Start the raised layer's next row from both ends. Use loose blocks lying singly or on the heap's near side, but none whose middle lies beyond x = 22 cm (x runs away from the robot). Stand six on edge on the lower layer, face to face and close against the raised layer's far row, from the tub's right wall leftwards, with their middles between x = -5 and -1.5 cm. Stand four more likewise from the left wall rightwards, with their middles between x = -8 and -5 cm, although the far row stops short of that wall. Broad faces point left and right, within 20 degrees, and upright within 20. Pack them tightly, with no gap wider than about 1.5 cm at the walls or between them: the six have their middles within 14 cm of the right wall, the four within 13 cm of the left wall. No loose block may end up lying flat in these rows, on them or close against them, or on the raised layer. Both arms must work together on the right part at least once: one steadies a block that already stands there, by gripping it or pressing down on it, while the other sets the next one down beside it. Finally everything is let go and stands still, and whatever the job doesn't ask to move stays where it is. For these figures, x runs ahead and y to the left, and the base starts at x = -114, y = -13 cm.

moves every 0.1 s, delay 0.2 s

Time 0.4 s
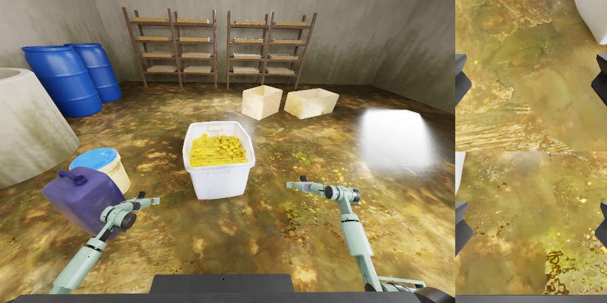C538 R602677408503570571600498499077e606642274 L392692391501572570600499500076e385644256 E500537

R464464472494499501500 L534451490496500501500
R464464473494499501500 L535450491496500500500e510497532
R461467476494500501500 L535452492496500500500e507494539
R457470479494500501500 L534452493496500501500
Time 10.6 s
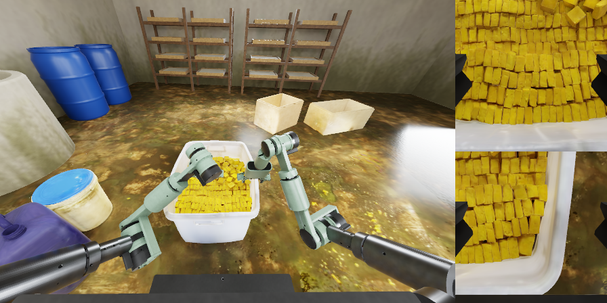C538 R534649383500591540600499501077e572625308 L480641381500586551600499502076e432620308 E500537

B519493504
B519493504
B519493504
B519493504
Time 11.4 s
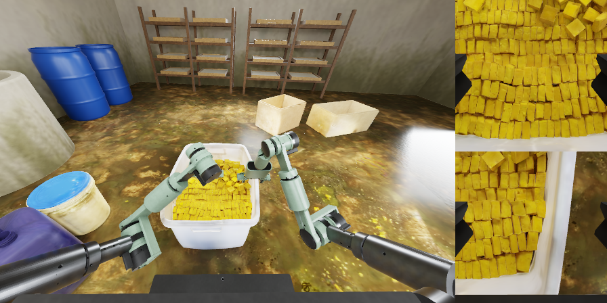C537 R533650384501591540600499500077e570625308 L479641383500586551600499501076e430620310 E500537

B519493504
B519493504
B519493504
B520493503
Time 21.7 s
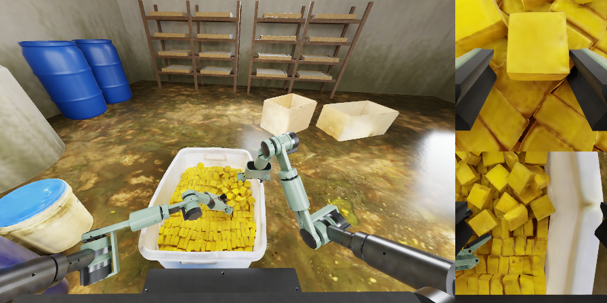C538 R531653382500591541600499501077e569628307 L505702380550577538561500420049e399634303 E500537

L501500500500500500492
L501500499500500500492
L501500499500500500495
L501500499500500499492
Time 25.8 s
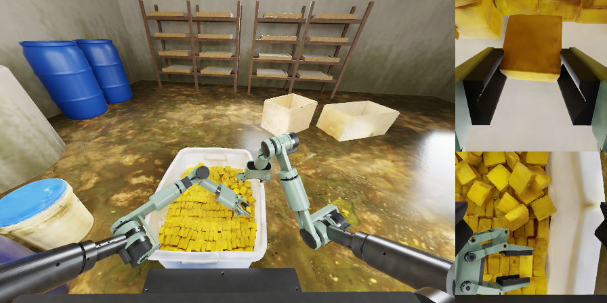C538 R532653382500591541600499501077e569628307 L531690363577562488506511599035e423626309 E500537

L505510496
L502505499
Le498498504
hold
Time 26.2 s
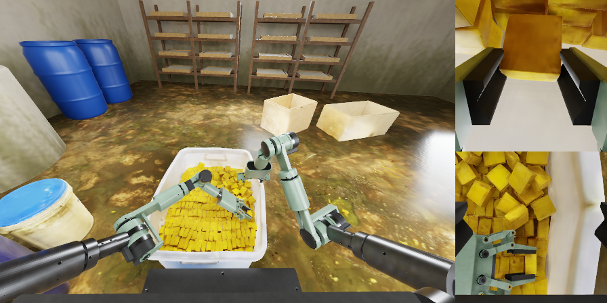C538 R532653382500591541600499501077e569628307 L533695362577562488504514599035e424625310 E500537

hold
hold
hold
hold
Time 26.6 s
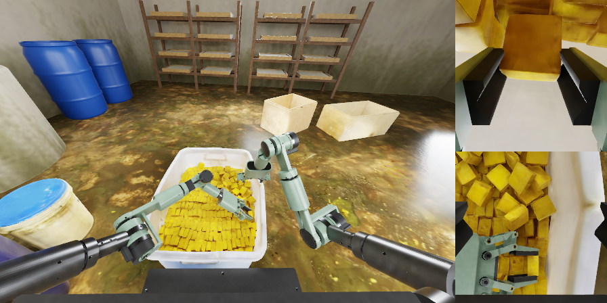C538 R532652382500591541600499501077e569628307 L533695361578562488504514599035e424624310 E500537

hold
L503503498
L506505497
L508508497
L511509496
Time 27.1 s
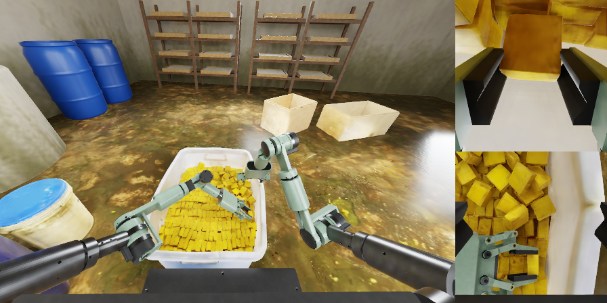C538 R532652382500591541600499501077e569628307 L534695362578562488504514599035e425624311 E500537

L509506497
L506503499e503493507
L502503501500500500514e500493508
L499502503500500501512
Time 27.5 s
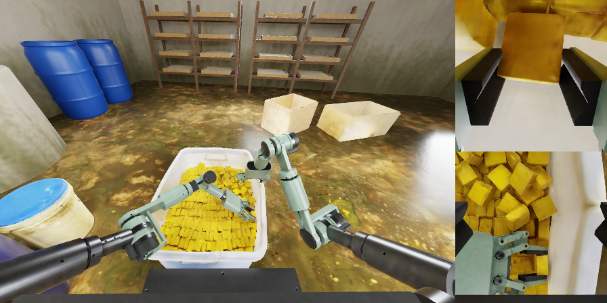C538 R532652382500591541600499501077e569628307 L539696361579561489504513599036e428621312 E500537

L498502501499500501509
hold
hold
hold
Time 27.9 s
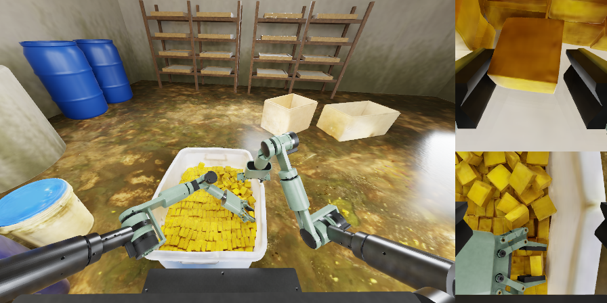C538 R532652382500591541600499501077e569628307 L538698362577562488504514599045e428620313 E500537

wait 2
L500497500
L500494501
L500486502501501500500
L499480504502501500500
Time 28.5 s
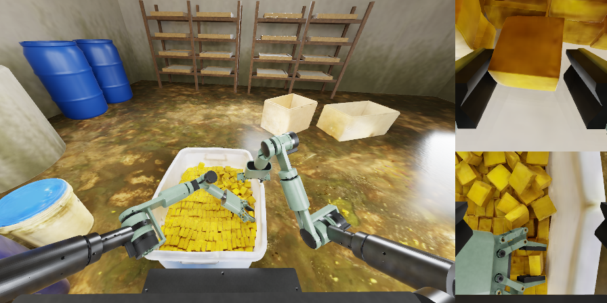C538 R532652382500591541600499501077e569628307 L538696361577562488504514599045e427620313 E500537

L494480508511504501507
L489482511519508502507e472506504
L483488513528512505510e466506506
L479492516535515506507
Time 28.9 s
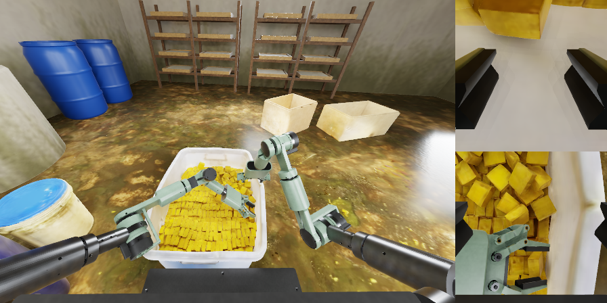C538 R532652382500591541600499501077e569628307 L536688364576565492511499599050e420622313 E500537

L477495517538518508506
L476497518538519511500
L476498517537520513500
L477499517536521514500
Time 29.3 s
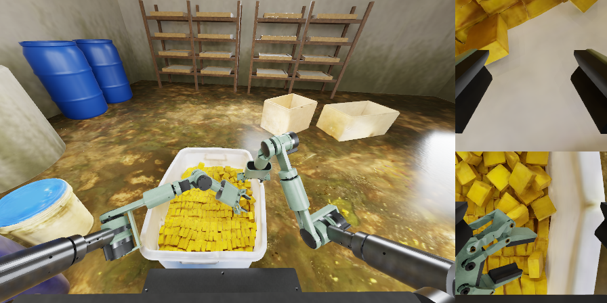C538 R532652382500591541600499501077e569628307 L528684371567573512538452579055e408624315 E500537

L477501518534521517500
L477502518533521519500
L477504518532522521500
L477506518531522522500
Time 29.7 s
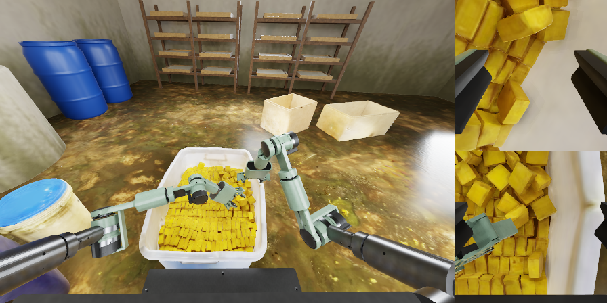C538 R532652382500591541600499501077e569628307 L518685377555577531571437531055e402622317 E500537

L477508518529522524500
L477509518528521527500
L479509517524519526500e506494505
L482509515521518524500e507496503
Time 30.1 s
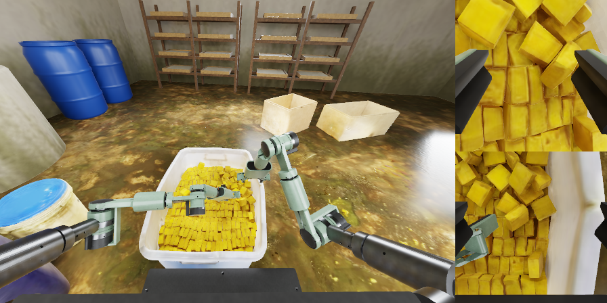C538 R532652382500591541600499501077e569628307 L508689384539577550592466481055e400618321 E500537

L487507510514512517500
L492504507508507511500
L496502504504503505500
hold
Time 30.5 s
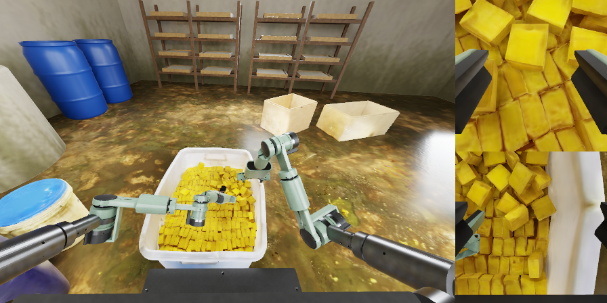C538 R532652382500591541600499501077e569628307 L502691389529575559591497459055e402616323 E500537

hold
hold
hold
L496501498
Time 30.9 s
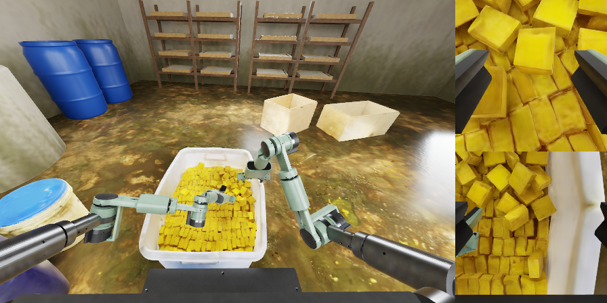C538 R532652382500591541600499501077e569628307 L502691389529574560591499458055e401616323 E500537

L492501497
L482501496500499500506
L475501494500499500506
L472501493500498500507
L471501492500498500505
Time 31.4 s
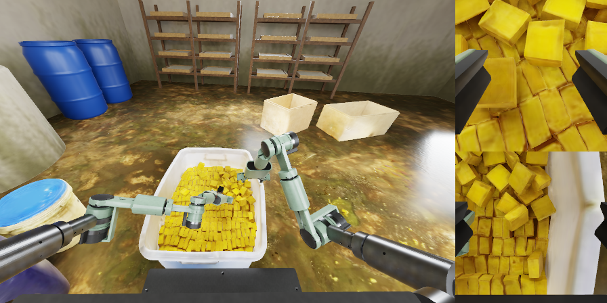C538 R532652382500591541600499501077e569628307 L495691388529574561591499458058e396617322 E500537

L479501494500499500505
L486501497
L494501499e495505495
L498501500e500505496
